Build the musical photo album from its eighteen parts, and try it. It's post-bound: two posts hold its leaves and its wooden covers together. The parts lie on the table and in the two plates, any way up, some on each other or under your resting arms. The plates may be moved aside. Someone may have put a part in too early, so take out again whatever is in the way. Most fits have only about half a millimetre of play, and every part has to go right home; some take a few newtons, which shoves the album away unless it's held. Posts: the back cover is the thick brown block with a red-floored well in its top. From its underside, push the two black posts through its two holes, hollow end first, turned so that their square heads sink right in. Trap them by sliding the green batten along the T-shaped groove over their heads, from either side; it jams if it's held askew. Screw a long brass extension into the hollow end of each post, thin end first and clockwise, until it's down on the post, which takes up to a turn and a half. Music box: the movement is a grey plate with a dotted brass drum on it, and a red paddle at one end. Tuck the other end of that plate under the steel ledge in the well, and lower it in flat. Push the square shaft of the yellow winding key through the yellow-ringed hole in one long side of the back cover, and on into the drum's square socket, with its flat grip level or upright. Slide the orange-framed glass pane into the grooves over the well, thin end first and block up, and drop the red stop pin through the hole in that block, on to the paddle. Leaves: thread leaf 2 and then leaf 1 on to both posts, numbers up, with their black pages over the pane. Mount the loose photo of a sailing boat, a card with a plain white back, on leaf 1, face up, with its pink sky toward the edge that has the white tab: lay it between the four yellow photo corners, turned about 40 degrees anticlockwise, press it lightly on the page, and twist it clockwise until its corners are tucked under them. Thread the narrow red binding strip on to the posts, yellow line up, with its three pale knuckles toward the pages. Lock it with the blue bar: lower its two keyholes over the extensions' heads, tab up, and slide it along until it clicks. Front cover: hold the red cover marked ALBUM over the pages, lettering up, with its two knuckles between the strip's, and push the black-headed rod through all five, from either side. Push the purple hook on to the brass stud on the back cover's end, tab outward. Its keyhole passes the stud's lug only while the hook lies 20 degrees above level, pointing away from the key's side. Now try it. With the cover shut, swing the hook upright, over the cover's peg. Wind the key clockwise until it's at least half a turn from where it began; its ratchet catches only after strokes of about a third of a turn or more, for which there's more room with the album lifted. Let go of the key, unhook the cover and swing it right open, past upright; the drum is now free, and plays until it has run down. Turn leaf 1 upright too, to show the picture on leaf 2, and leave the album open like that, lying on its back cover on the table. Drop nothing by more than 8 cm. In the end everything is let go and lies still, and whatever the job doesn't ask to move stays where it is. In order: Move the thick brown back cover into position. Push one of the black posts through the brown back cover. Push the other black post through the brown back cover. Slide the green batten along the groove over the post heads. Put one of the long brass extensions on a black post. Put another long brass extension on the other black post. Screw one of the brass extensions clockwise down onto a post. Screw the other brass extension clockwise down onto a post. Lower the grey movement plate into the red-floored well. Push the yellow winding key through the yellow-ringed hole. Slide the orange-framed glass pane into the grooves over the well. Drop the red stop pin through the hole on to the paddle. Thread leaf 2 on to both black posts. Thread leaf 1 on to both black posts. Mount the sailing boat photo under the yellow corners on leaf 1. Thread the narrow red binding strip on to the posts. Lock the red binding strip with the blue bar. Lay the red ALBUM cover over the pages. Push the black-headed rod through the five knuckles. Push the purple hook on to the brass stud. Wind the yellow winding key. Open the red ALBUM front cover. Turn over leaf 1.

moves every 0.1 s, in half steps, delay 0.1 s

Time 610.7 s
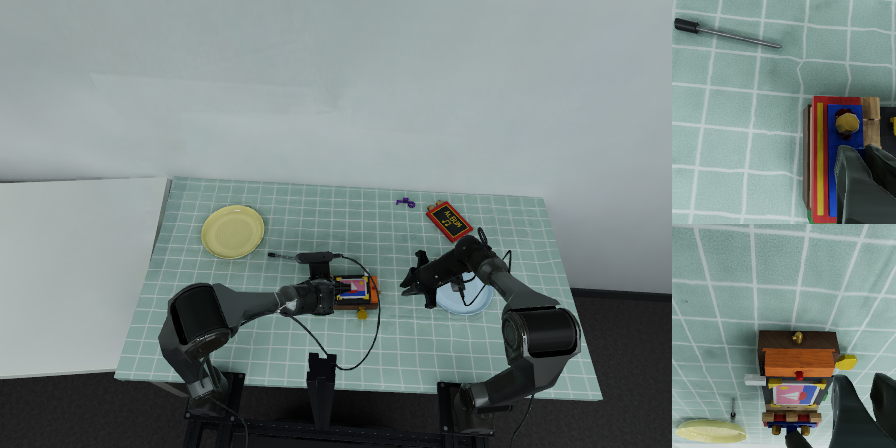C558 R552734341450587496506498400015 L498738349499587548600500503009

L499504510
L499504508
L499504508
L499504508
L499504508
L499504508
L499504508
L499504508
L499504508
L499504508
L499504508
L498504506
L498504506
L498504504500500500492
L496504502
L498504502
L498504500
L496504500
L496504498
L496504498
L496504498
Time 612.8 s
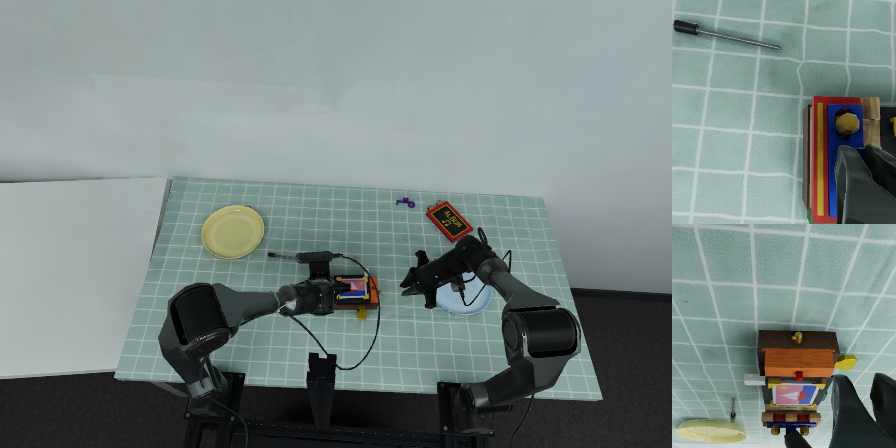C558 R552734341450587496506498400015 L498738349499587549600500503009

L496504498
L496504498
L496504498
L496504498
L496504498
L496504498
L496504498
L496504498
L496504498
L496504498
L496504498
L496502498
L498502496
L498502496
L498500496500502502492
L496500498
L496500498
L496502496
L496502496
L496500496
L496500498
L496502498
L496502498
L496502496
L496500496
L496500498
L496502498
L496502496
L496500496
L494502496
L494502496
L494502494
L494502494
L494502494
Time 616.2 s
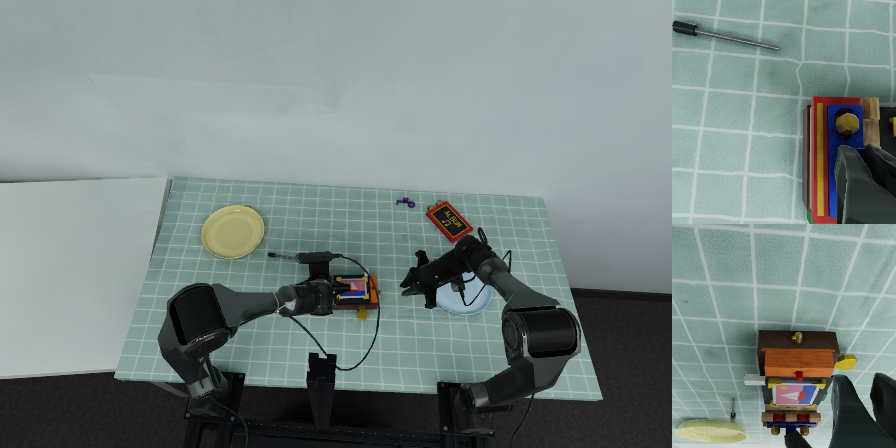C558 R552734341450587496506498400015 L498738349500587549600499502009

L494502494
L494502494
L494502496
L496502496
L498502496
L498502496
L498502496
L498502496
L498502496
L498502496
L498502496
L498502496
L498502496
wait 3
R486510507502502500520
R473522512502504500520
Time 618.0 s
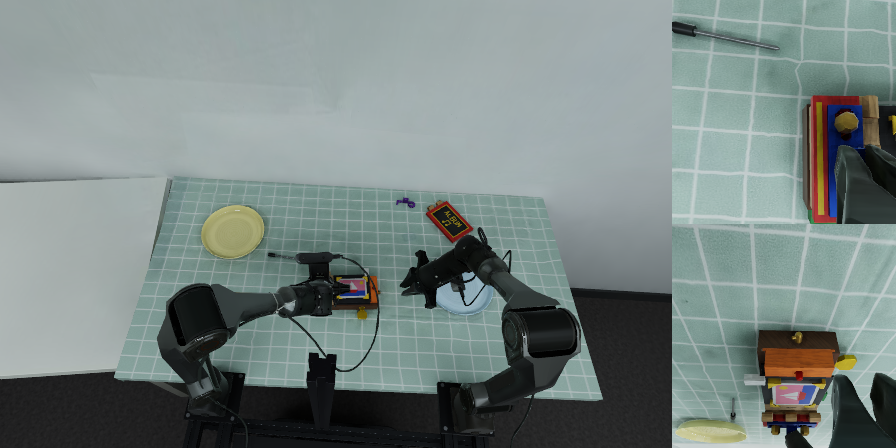C558 R552734342450587496506499400025 L498738349500587549600499501009

R461534518502504500532
R455544521500506502523
R469534516498506502511
R471528516498506502521
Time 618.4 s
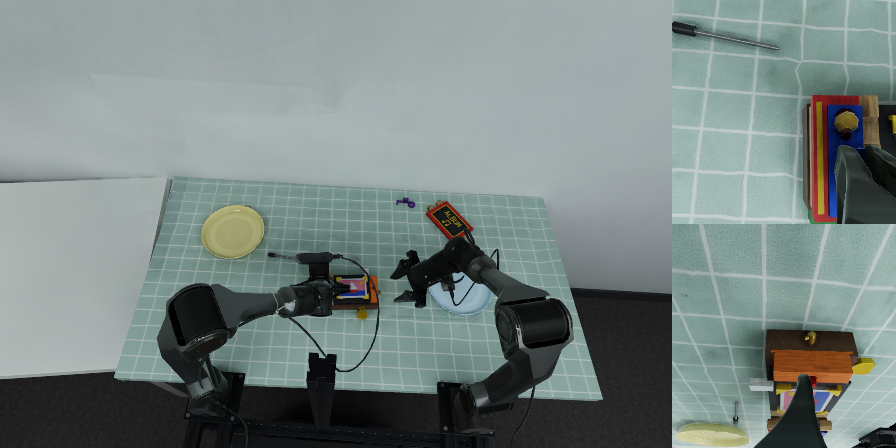C558 R546738344450587497505500400057 L498738349500587549600499501009

R473526514500504502521
R471526516500504502511
R475522518502504500512
R479518515502504500511
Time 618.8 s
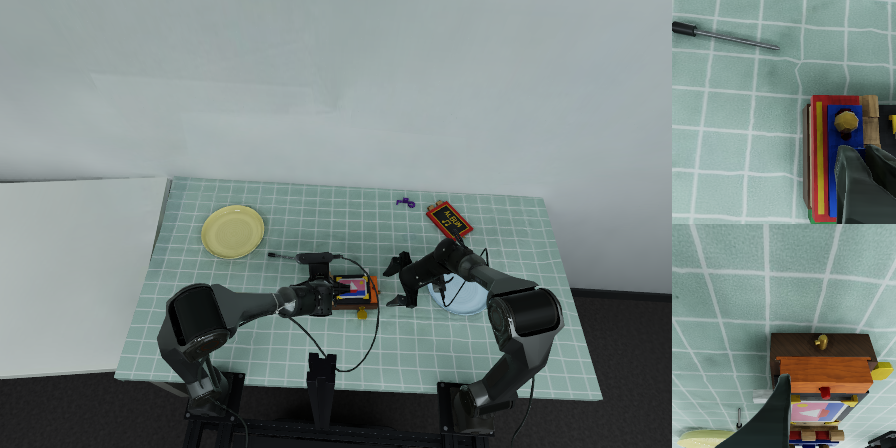C558 R542742345450586497503499400081 L498738349500587549600499501009

R481516513502504500506
R487512511
R487510511500502502506
R487510511500502502506
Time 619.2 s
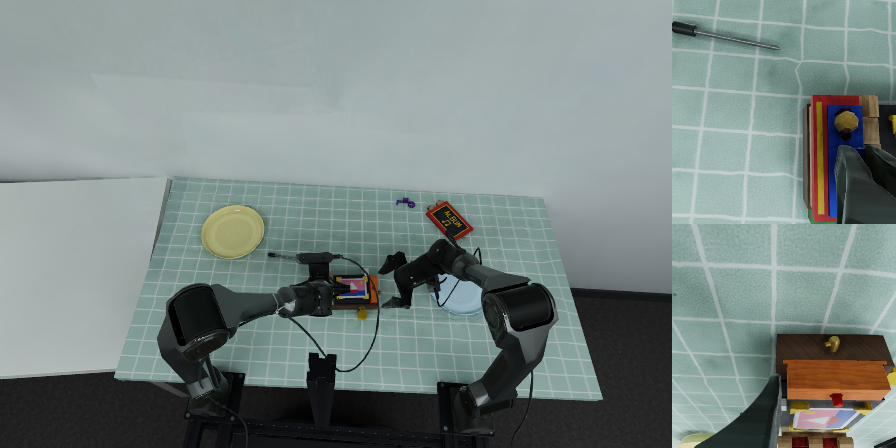C558 R540744346450586498503500400090 L498738349500587549600499501009

R487510511500502502506
R489510511
R491508509
R493506508
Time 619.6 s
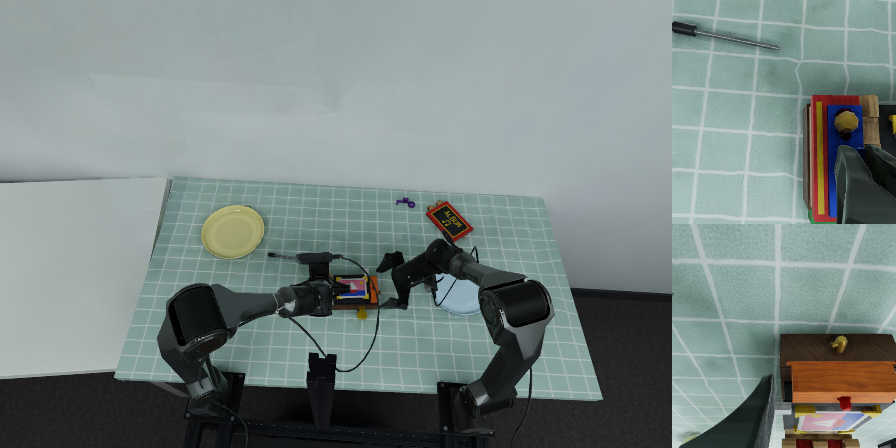C558 R538745347449586498502499400097 L498738349500587549600499501009

R494506506
R496504506
R496504506
R496504506
R496504504
R496504504
R496504504
R496504504
R496502504
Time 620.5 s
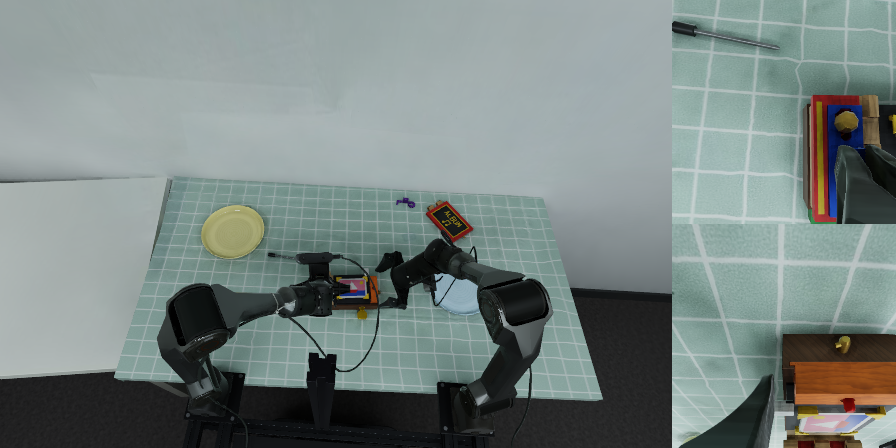C558 R538746348449586498502499400097 L498738349500587549600499501009

R498502504
hold
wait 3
R494512502
R490520501
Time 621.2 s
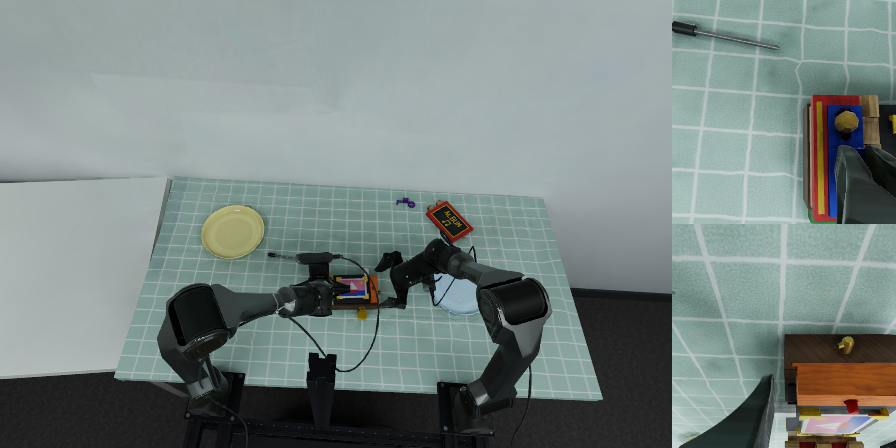C558 R538747348449586499502499400097 L498738349500587549600499501009

R488520501
R490518499
R492516497
R492516497
